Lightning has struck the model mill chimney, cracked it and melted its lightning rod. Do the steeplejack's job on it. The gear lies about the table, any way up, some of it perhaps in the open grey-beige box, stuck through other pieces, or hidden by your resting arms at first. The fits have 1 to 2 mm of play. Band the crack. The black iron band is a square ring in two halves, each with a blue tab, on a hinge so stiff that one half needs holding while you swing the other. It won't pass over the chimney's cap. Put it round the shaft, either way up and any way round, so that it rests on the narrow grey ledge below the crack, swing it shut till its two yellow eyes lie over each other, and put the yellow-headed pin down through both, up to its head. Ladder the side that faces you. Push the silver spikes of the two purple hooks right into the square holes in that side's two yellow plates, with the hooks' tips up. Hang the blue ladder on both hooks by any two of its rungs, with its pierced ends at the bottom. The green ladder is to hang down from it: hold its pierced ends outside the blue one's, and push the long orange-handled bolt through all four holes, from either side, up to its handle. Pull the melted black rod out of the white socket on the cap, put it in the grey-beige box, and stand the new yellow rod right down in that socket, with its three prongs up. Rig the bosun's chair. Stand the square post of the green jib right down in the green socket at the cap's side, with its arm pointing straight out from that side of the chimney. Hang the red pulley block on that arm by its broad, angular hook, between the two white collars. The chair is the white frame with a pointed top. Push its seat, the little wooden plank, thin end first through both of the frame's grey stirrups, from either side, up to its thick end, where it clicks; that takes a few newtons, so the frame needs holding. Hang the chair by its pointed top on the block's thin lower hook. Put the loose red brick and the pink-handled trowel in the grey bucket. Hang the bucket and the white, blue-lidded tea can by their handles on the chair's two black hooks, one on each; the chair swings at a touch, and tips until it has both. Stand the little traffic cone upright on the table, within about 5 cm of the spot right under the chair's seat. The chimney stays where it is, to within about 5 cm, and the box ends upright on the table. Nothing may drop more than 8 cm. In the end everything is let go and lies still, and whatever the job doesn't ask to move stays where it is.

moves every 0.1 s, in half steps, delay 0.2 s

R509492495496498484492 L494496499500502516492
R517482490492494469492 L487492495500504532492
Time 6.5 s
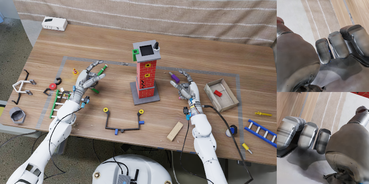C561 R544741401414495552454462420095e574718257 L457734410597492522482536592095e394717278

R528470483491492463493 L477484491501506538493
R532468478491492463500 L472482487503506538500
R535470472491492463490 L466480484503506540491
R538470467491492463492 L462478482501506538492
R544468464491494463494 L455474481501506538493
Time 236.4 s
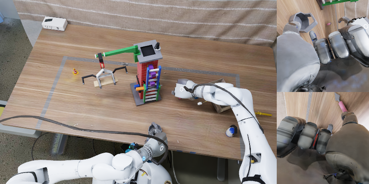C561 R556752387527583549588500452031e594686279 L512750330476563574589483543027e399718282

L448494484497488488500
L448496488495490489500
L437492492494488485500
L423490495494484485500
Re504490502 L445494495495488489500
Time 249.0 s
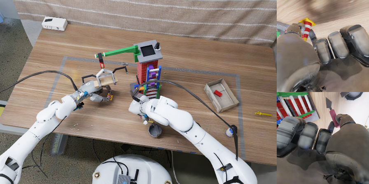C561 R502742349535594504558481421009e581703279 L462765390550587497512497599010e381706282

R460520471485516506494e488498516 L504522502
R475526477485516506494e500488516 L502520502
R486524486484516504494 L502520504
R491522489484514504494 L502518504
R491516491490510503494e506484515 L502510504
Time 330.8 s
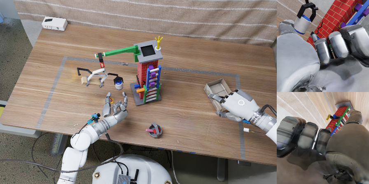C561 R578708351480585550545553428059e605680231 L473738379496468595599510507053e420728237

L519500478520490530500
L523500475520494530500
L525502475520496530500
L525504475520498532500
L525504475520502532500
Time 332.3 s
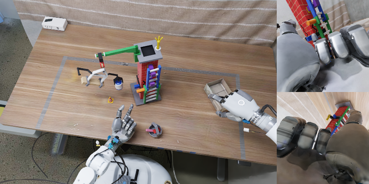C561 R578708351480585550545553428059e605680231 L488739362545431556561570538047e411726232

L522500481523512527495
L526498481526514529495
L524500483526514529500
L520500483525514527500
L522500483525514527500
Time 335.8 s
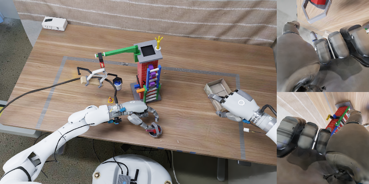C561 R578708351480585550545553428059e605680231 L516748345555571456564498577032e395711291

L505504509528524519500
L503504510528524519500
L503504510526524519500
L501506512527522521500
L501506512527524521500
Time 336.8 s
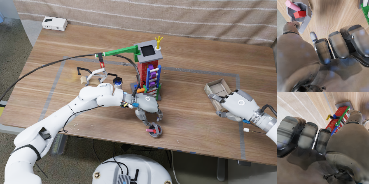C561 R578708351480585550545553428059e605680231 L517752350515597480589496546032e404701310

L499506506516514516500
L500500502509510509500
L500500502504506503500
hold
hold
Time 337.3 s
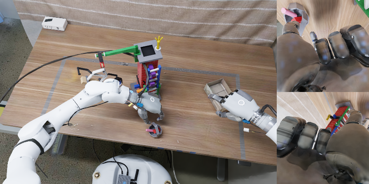C561 R578708351480585550545553428059e605680231 L517753352503600491593500537032e408697314

hold
hold
hold
hold
hold
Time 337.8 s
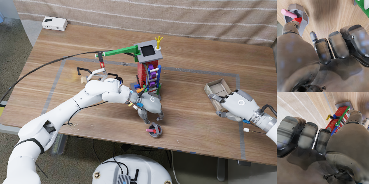C561 R578708351480585550545553428059e605680231 L517753352503600491593500536032e408697315

hold
hold
hold
hold
hold
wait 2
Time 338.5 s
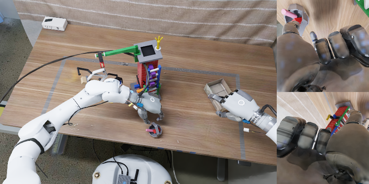C561 R578708351480585550545553428059e605680231 L517753352503600492593500536032e408697315

hold
hold
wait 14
L500516500500498500500
L502530500500496500500
L500536496500494502500
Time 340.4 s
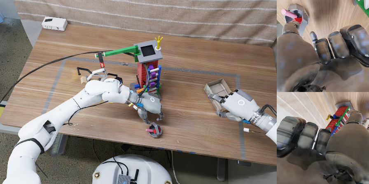C561 R578708351480585550545553428059e605680231 L517754352503600492593500536032e408697314

L502530496
L502516496
L500514498
L500516500
L500518498
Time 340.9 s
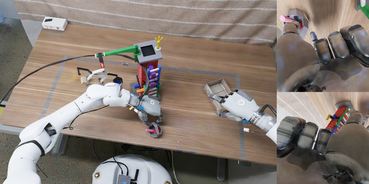C561 R578708351480585550545553428059e605680231 L517760352503600493592500538032e408699313

L500518498
L500516496
L500512496
L500508498
L500506498500500500469
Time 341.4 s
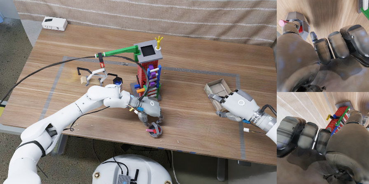C561 R578708351480585550545553428059e605680231 L517763352503600493592501539032e409700313

L500504498500500500469
L500502498500500500493
L498502498500498500493
L498502498500498500493
hold
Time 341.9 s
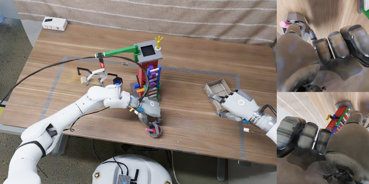C561 R578708351480585550545553428059e605680231 L517764351503600493592500539010e409700313

hold
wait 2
L498476502
L498450502
L486424504502484504493
L472414505505468507493
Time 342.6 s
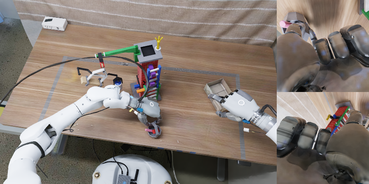C561 R578708351480585550545553428059e605680231 L516761351502600492592502539010e405700311

L451414494505466505493
L442416485505470505493
L430422488505472505493
L430424488504476503493
L425430493505476505493
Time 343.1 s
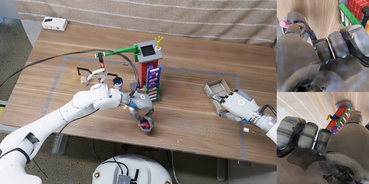C561 R578708351480585550545553428059e605680231 L502741352495600495576507564010e391698304

L423432495505476505493
L421432495505478505493
L419434498505478505493
L418436502505478505493
L416438504505478505493
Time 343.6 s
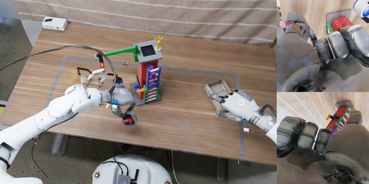C561 R578708351480585550545553428059e605680231 L481726351489599496560510579010e375689295

L414440508505476507493e447426462
L415440510505476507493e453426459
L415440516505476507493
L416440520505476507493
L415440526505476507493
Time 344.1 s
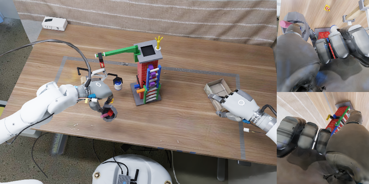C561 R578708351480585550545553428059e605680231 L461713352485599495544511589010e364675287

L417442530507474507493e491492473
L428448535507476507493e499514490
L449458532504480502493
L457464531504482503493
L472474521502488504493
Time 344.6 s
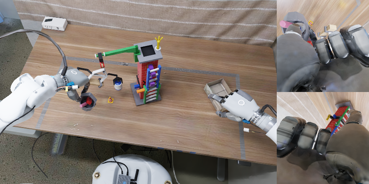C561 R578708351480585550545553428059e605680231 L441701358478597494523511597010e360667280

L480480521502490502493
L483484522500490502493e504500516
L485484524502490502493e506504519
L492484521502494500493
L494488515500494500493
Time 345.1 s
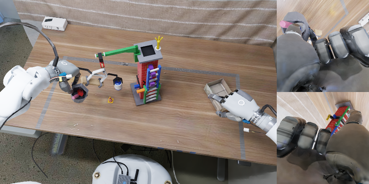C561 R578708351480585550545553428059e605680231 L434696364476597493511510599010e360664282

L493490513502494502493
L495490511
L495492511500498500493
L493492511500496500493
L497492510
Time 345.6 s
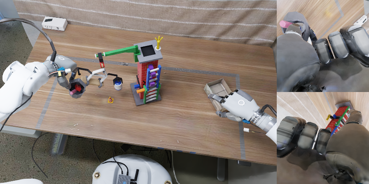C561 R578708351480585550545553428059e605680231 L431693368475597493506509599010e361663284

L501494506
L502498502
hold
hold
L504498500
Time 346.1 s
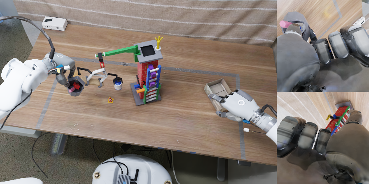C561 R578708351480585550545553428059e605680231 L430692369475597492504509599010e361663285

L502498500
L502498502
hold
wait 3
L499504512502498504493
L501508524505496507493
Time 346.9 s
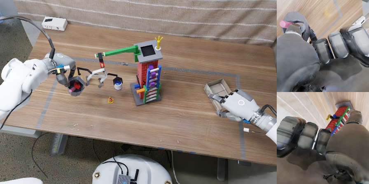C561 R578708351480585550545553428059e605680231 L430692369475597493505509600010e361663286

L501508528503496506493
L500506530
L492502533e504492514
L490500533e503486512
L488498534
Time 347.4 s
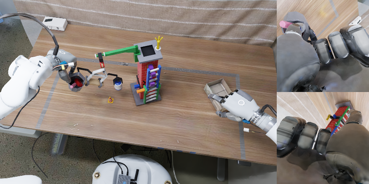C561 R578708351480585550545553428059e605680231 L430694376472596494503507600010e363665291

L490498533
L489510524
L488520514
L486534502500496500493
L488538497502494500493
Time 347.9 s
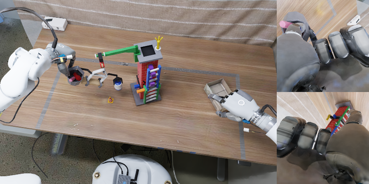C561 R578708351480585550545553428059e605680231 L427695383472596495503506600010e364665292

L491542495504492498493
L495544495505490493493
L499548494505488491493
L501548492505488489493
L505548493507490487493
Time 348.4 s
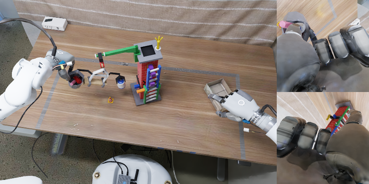C561 R578708351480585550545553428059e605680231 L426705383477597497495502600010e362666287

L505548495506490485493
L507544495504492485493e501550476
L507538495503494488493e508566479
L509532495500494486493
L504518498501496492493
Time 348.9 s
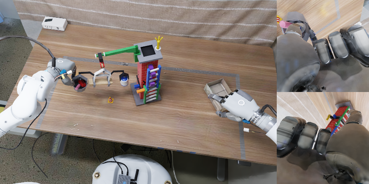C561 R578708351480585550545553428059e605680231 L428714383488599501488497599010e361670281

L502512500501496494493
L504512500501496494493e511544489
L508516499501498492493e512552486
L508518499501498490493
L504514502503496494493
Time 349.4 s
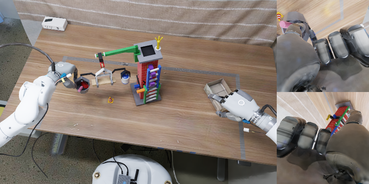C561 R578708351480585550545553428059e605680231 L430719383496600502485497599010e363680278

L502512500503496494493
L504508498
L502504498
L500500500
hold
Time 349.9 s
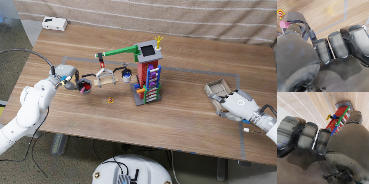C561 R578708351480585550545553428059e605680231 L430721383500600504483496598010e364685276

L500500500500500500525
L500500500500500500525
L500500500500500500515
hold
hold
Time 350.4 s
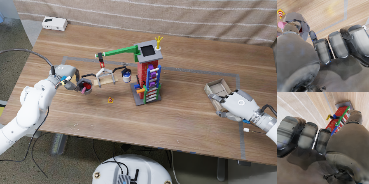C561 R578708351480585550545553428059e605680231 L430721383500600504483496598028e363685275

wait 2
L471492493
L442484489
L451486496
L447496496
L437500494
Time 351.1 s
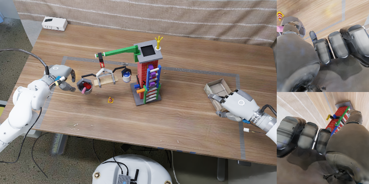C561 R578708351480585550545553428059e605680231 L424719382501600504482496598029e362684270

L439500495e500516464
L445502499
L451506498
L454506500
L462506499
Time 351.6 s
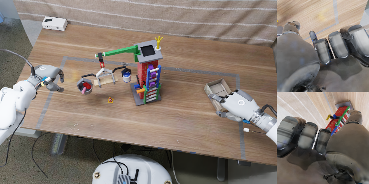C561 R578708351480585550545553428059e605680231 L411719381500600504483496598029e361685263

L470504500
L478504501
L482502500
L484502500
L484502500
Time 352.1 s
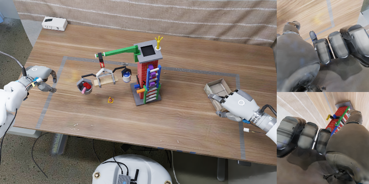C561 R578708351480585550545553428059e605680231 L405720381500600504483496598029e361686259

L484504500
L484504498
L490502499
L496500500
hold
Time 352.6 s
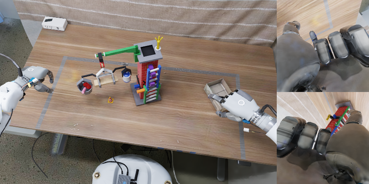C561 R578708351480585550545553428059e605680231 L401720381500600504482496598029e361687258

hold
hold
hold
hold
hold
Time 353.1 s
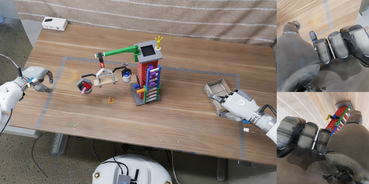C561 R578708351480585550545553428059e605680231 L401721381500600504482496598029e361687258

hold
hold
hold
hold
hold
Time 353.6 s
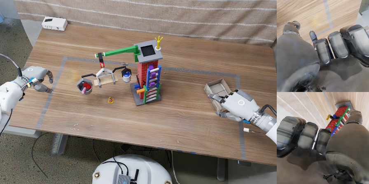C561 R578708351480585550545553428059e605680231 L401721381500600504482496598029e361687258

hold
hold
hold
hold
hold
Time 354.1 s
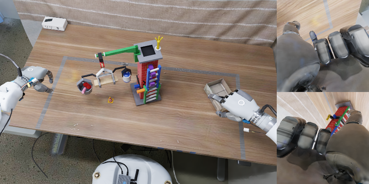C561 R578708351480585550545553428059e605680231 L401721381500600504482496598029e361687258

done
